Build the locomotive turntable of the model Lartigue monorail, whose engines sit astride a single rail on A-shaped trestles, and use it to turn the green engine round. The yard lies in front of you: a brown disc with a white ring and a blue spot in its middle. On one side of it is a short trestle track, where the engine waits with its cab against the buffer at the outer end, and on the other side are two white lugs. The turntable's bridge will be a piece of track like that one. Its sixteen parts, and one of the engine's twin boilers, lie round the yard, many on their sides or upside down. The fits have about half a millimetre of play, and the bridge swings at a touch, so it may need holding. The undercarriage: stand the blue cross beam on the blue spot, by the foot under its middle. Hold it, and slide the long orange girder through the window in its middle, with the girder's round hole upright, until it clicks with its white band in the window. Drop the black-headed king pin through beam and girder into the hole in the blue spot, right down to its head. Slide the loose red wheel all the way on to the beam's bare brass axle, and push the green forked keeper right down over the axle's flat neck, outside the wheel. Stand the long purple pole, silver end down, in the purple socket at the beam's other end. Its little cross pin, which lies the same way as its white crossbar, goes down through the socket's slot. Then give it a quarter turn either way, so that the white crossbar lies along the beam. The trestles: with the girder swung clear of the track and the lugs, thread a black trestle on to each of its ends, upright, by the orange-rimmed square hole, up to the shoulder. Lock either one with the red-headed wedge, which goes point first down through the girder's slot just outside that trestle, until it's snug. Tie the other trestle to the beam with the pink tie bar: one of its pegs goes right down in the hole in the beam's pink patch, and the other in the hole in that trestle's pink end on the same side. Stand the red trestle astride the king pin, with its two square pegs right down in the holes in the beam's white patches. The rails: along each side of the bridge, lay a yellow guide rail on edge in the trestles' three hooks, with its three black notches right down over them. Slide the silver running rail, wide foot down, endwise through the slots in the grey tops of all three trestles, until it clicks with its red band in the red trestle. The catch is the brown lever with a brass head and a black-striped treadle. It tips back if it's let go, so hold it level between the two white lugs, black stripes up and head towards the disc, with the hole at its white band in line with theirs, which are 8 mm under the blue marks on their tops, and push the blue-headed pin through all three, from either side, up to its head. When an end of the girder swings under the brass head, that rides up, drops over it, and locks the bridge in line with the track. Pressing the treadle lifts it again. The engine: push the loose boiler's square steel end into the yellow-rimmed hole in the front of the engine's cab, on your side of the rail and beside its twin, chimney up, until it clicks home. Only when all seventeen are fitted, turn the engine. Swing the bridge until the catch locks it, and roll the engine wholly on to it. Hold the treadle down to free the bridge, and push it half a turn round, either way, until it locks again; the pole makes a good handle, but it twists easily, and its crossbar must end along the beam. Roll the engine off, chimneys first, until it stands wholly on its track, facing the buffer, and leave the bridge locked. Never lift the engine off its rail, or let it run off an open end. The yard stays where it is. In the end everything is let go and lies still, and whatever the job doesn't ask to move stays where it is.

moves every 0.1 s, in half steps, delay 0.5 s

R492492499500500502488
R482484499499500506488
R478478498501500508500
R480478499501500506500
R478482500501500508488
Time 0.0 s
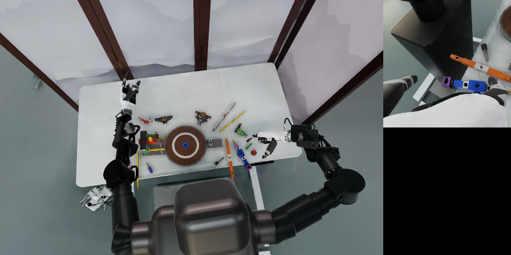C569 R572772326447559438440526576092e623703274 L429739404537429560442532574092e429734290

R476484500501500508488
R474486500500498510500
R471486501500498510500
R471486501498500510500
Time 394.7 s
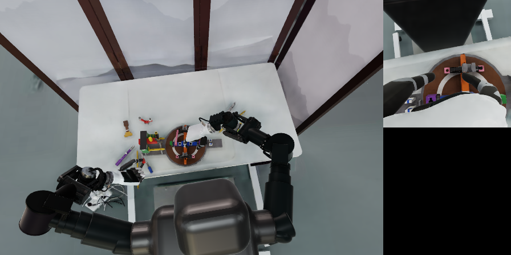C569 R499776329498586449400501505036e579711309 L445759311554507584519596479013e394676253

L527508496488486476492
L520514491489490482492e489528502
L520514491489490482492e488530500
L519516495487484480492
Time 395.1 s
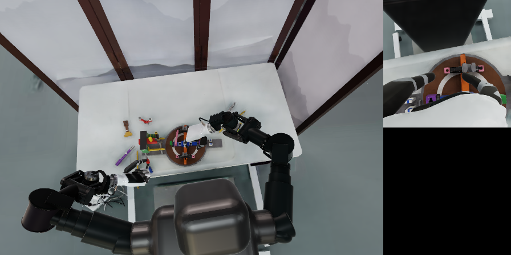C569 R499776329498586449400501505036e579711309 L449760310548505588535591476013e393679255

L519514493489488482492
L523514494489490482492
L527514496489488480492e494538511
L525516494489490482492e491538505
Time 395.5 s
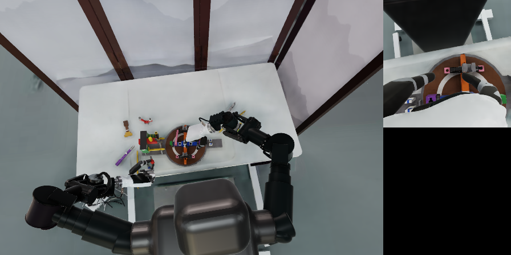C569 R499776329498586449400501505036e579711309 L454760310541504591549583474013e392684258

L517522493487486482492
L523518496489484480492
L527518494489488482492
L527518494489490482492e495544503
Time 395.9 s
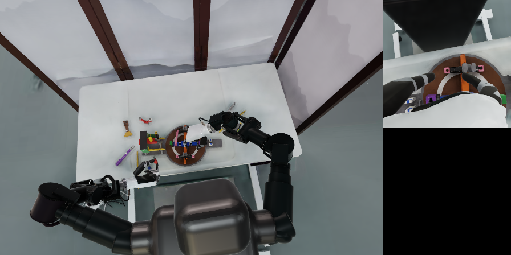C569 R499776329498586449400501505036e579711309 L458762311533504594563573475013e392689261

L527518498489488482492e495552495
L519528495484486483492
L523524496487486482492
L526520500491488482492
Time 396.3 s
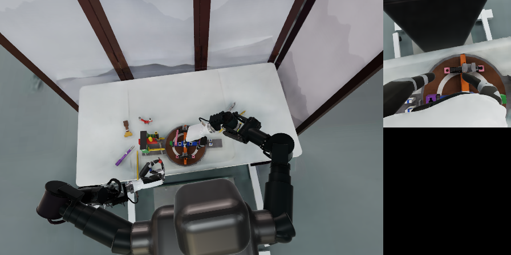C569 R499776329498586449400501505036e579711309 L462764311524507597575562478013e392697263

L526522500489488482492e501558492
L518516499492492489492e495546479
L511528492489492492492
L518524501491490490492
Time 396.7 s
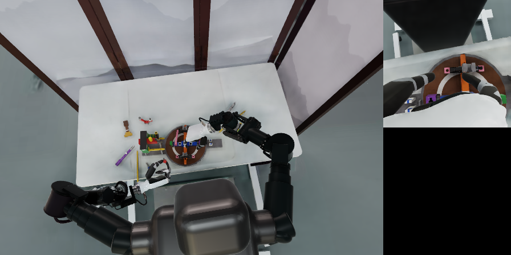C569 R499776329498586449400501505036e579711309 L467767312516511598584550481013e391705264

L526520504492492489492
L526520502490492486492e507552483
L516514501493494491492e499542471
L511528494490496496492
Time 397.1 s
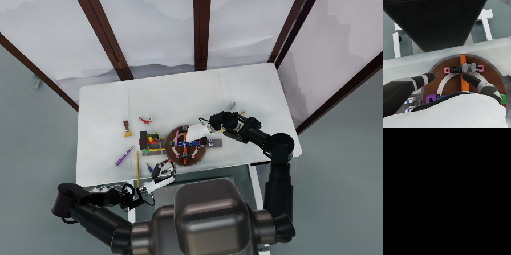C569 R499776329498586449400501505036e579711309 L472769313509515598590540485013e392715264

L516524503493496495492
L521522507493498493492
L521520507493498495492e509540481
L523520508493498495492e508542473
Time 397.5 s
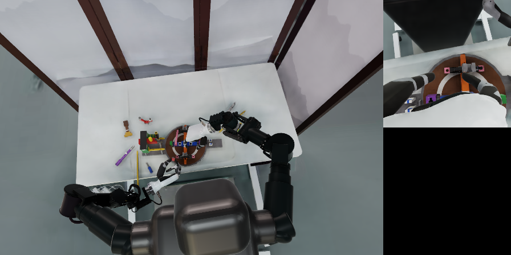C569 R499776329498586449400501505036e579711309 L476772315505519598594532489013e394722264

L518532499489496494492
L520528501491496494492
L516516503495498495492
L513514504e508530475
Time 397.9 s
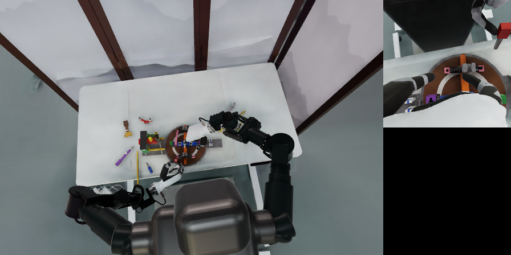C569 R499776329498586449400501505036e579711309 L479776316504523597596528490013e396728263

L511518506496498497492e509534469
L508530499490498498492
L512522502494500497492
L511514506496498497492e511526482
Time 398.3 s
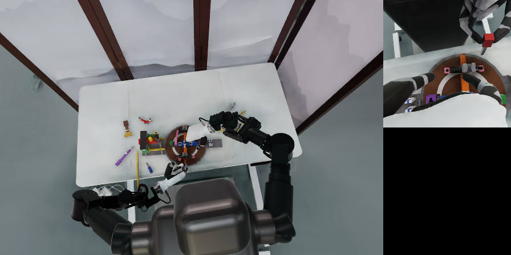C569 R499776329498586449400501505036e579711309 L483780317503528596597524490013e398735260

L510514504e510528473
L507520497494498497492
L508516499
L508510501
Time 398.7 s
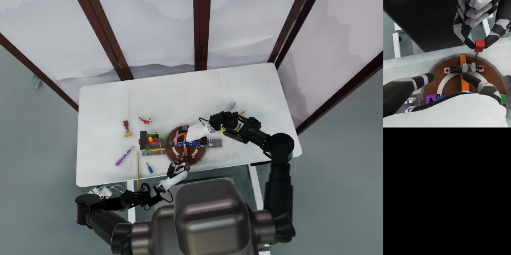C569 R499776329498586449400501505036e579711309 L485783318503530595597522490013e400740257

L506508501e507516483
L502508500e506518477
L501516496496500499492
L502514498
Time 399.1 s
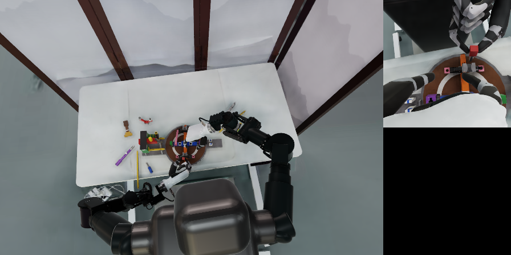C569 R499776329498586449400501505036e579711309 L487786319502532595598520491013e402744255

L502510502
L502510500
L502510500498498500492e507514483
L502510498e507514481
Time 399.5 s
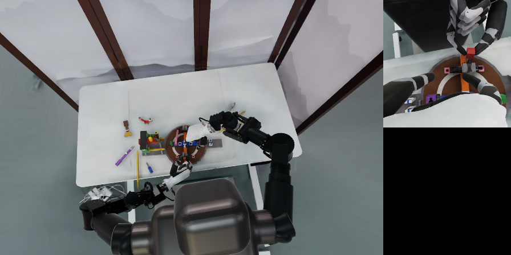C569 R499776329498586449400501505036e579711309 L488787320503532595598520491013e403746253

L501514496
L502512498
L502508500
L502508500498500498492
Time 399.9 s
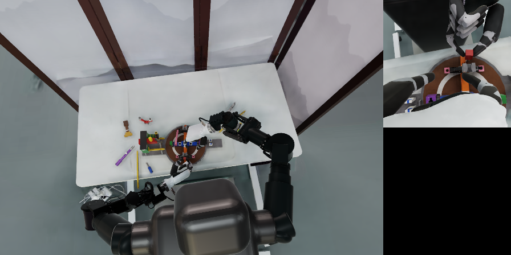C569 R499776329498586449400501505036e579711309 L488789320503532595598519491013e404747252

L502508498
L500506498e504510487
L500504498e504508487
L501506496
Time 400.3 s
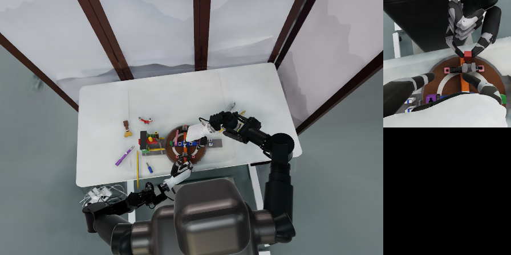C569 R499776329498586449400501505036e579711309 L489791320502533594598519491013e405749250

L500504498
hold
hold
hold
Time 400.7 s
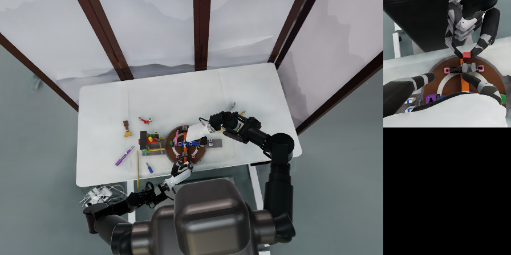C569 R499776329498586449400501505036e579711309 L489791320503533594598518491013e406750250

L498506502500498498492
L496512501501496496492
L498510500
L500508500496500499492
L500506502
L499504504498500500492e504508487
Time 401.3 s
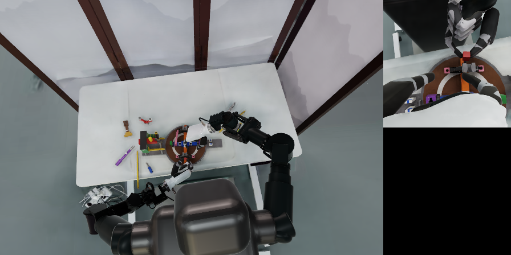C569 R499776329498586449400501505036e579711309 L489792320502534594598518491013e406751249

L497502504e504508487
L501506496
hold
hold
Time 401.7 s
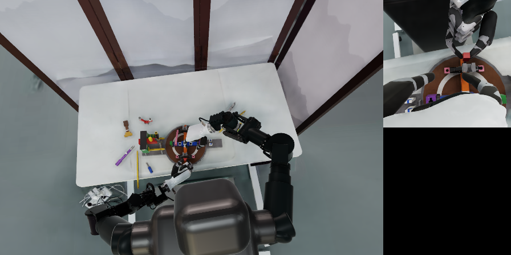C569 R499776329498586449400501505037e579711309 L489794320502535594598517492013e407752248

hold
hold
hold
L500508502492498501492
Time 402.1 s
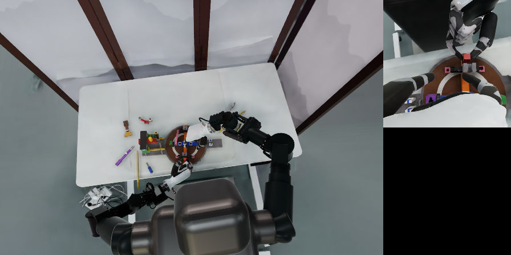C569 R499776329498586449400501505037e579711309 L488794321502536593598516492013e408753247

L499514504484498499492
L501508504486500498492
L499508504488500500492
L499510506488500500492
L499508504492500501492
L499508504494500501492e504506488
L499508504492500501492e506508487
L500508498492500499492
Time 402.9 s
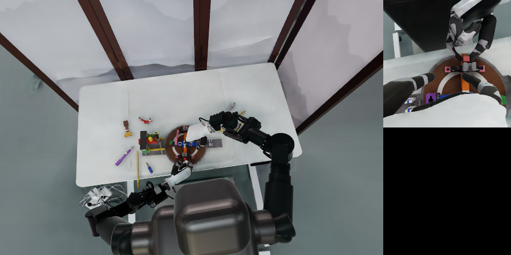C569 R499776329498586449400501505037e579711309 L488797321501544590598515492013e408753247

hold
hold
hold
hold
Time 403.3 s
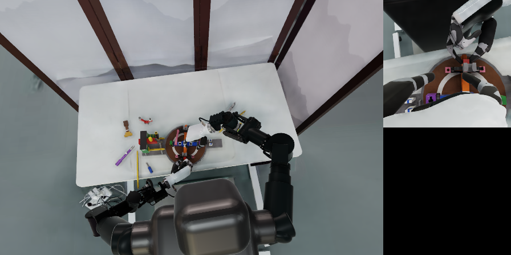C569 R499776329498586449400501505037e579711309 L488799322500550587598515491013e408753247

L500500498500500500514
L500500498500500500508
L499500496500500500516
L497498495502500500515
L496490489502500500509
L497482483e494500475
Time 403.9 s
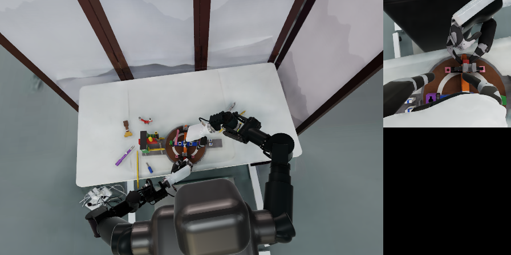C569 R499776329498586449400501505037e579711309 L488799322501552585599514491013e408753246

L498478477504502503500e491496470
L499478471504504503500
L495480483514510512500
L493482491523516520500
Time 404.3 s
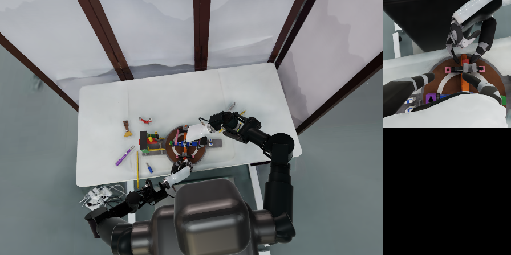C569 R499776329498586449400501505037e579711309 L488800321501552585598515490025e408753245

L494478499525518520500
L493472505525518520500
L493470507525518520500
L493470507525518520500
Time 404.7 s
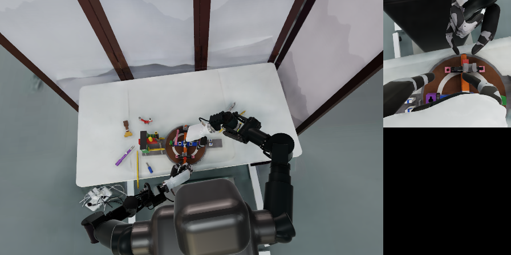C569 R499776329498586449400501505037e579711309 L488795316502549587598518488026e406752242

L493468507525518520500
L491468507527520521500
L490468509527520521500
L490466511525520518500
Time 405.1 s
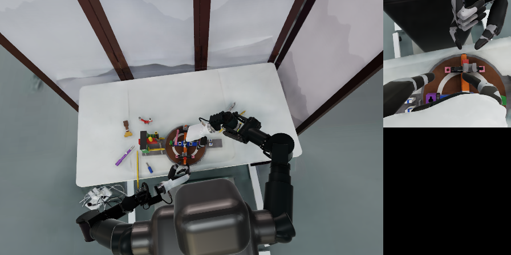C569 R499776329498586449400501505037e579711309 L487792315507535594591535480026e402747244

L490464511525520518500
L490466511525520520500
L490466511525520518500
L490464513527520519500
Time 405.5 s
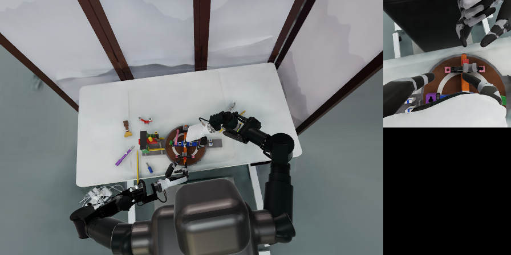C569 R499776329498586449400501505037e579711309 L485786316517519597581553475026e398742247

L490466513525520520500
L490466513525520518500
L490466515525522518500
L490470515525522520500
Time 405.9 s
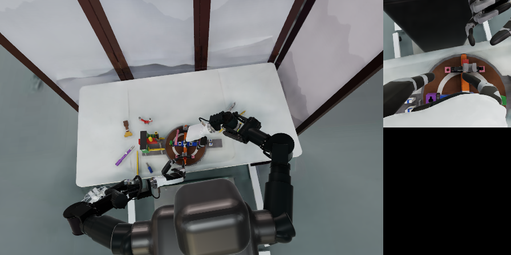C569 R499776329498586449400501505037e579711309 L483781317529506595569568475026e395736250

L487468516525520520500
L487468516525520518500
L487468516525522518500
L487470516525522520500
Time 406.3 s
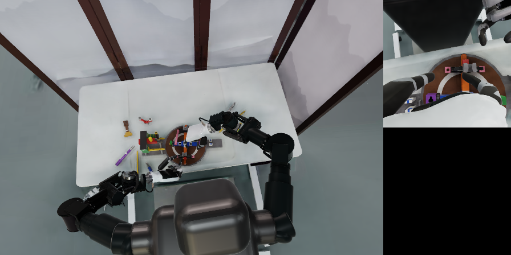C569 R499776329498586449400501505037e579711309 L481775318543495590555581479026e393730253

L487470518525520520500
L487472518523522520500
L487472518523522518500
L487470518525522518500
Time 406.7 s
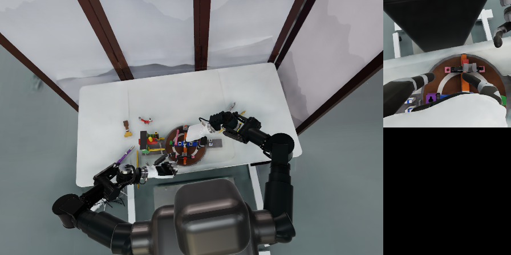C569 R499776329498586449400501505037e579711309 L479769321558487580539591486026e391724256

L487472516523522520500
L487472518523522520500e504456523
L487472520523522520500e506452525
L486464524527522521500
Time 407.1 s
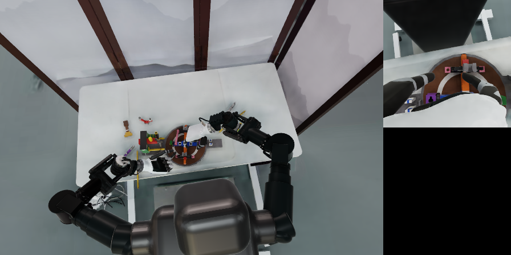C569 R499776329498586449400501505037e579711309 L477765323572485568524597497026e391718259

L488468522525522520500
L488470522523522520500
L490462527527524521500
L492462525527524521500
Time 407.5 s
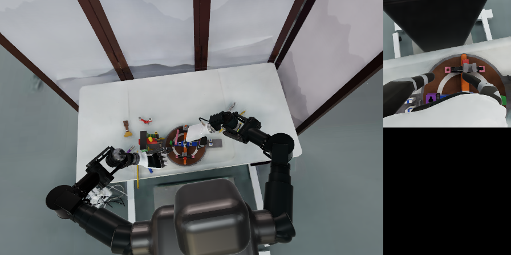C569 R499776329498586449400501505037e579711309 L474761325584487553510599509026e391711263

L492466523525524520500
L493468521523526520500e531440521
L492470523525526522500
L494472523524524524500
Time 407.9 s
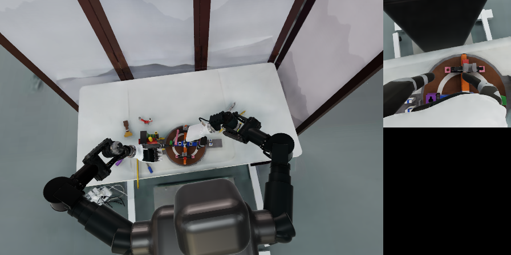C569 R499776329498586449400501505037e579711309 L470758328593494537497597523026e394699268

L491480519520524524500
L491480519521524522500
L491480521521524522500
L489484518520522524500e531462509
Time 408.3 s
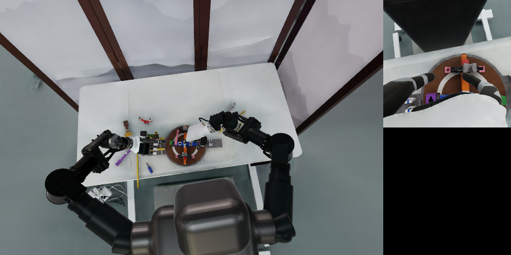C569 R499776329498586449400501505037e579711309 L467754332598504521488591540026e399688273

L489486518520522524500e535458510
L493480521520524524500
L491484521520524526500
L487488518518522525500
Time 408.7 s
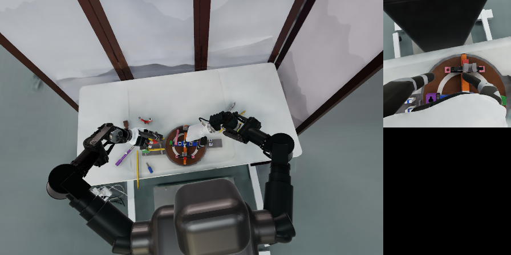C569 R499776329498586449400501505037e579711309 L464751336598518506482581555026e404681275

L487490518518522525500e538466506
L487492520518522525500e543462507
L492486523520524526500
L491490521518522525500
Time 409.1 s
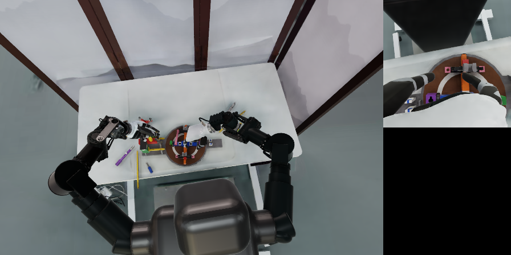C569 R499776329498586449400501505037e579711309 L461749340594535494478569569026e410674277

L487496518518520527500
L485498520518520527500e538474504
L487498518516520527500e540476504
L491496519516522529500
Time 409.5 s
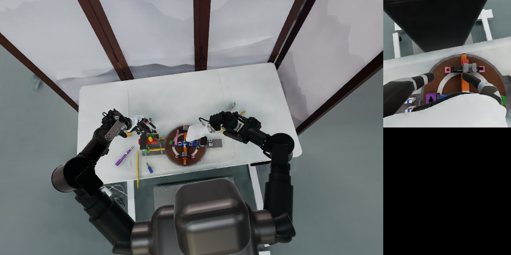C569 R499776329498586449400501505037e579711309 L457749344584553486478555581026e416669278

L489500518514520525500
L490504515513516522500
L492504511509512518500
L494502509508510515500
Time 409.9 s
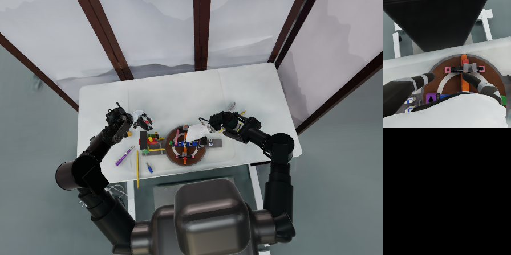C569 R499776329498586449400501505037e579711309 L453749348570570483481540590026e421666279

L492502509508510513500
L494502509508510513500
L492504509508508513500
L497502506504506511500
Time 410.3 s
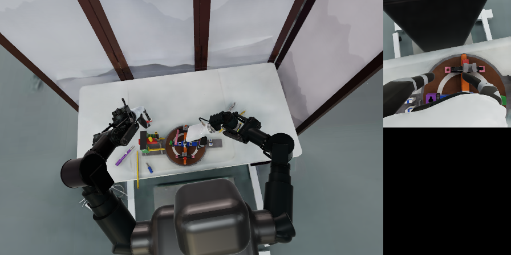C569 R499776329498586449400501505037e579711309 L450749352555582483487528595027e425664280

hold
hold
hold
hold
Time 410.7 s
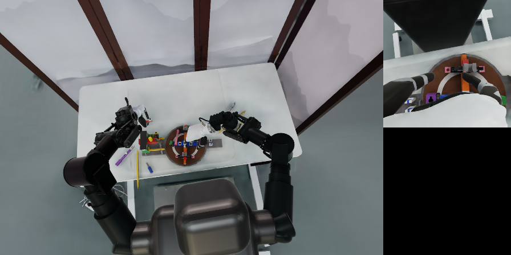C569 R499776329498586449400501505037e579711309 L448750354545588485491521597027e427664281

hold
hold
hold
L490506509506508511500
